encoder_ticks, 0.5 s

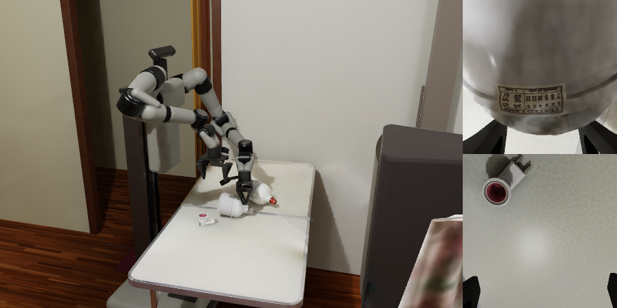R joints -55 74 -74 -141 -6 59 -57, 314 -193 236, 2 -3 -100, 100 -4 2, 89. L joints -19 27 -49 -100 -70 -28 -64, 393 -35 71, 12 -27 -96, -19 94 -29, 50. Camera 922 -1650 914, -32 88 -34, 94 35 0
1420,2888,1207,447,1982,2721,1396,89,1837,2356,1489,906,1254,1724,1323,50

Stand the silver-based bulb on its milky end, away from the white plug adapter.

1420,2888,1207,447,1982,2721,1396,89,1858,2389,1460,846,1245,1765,1297,50
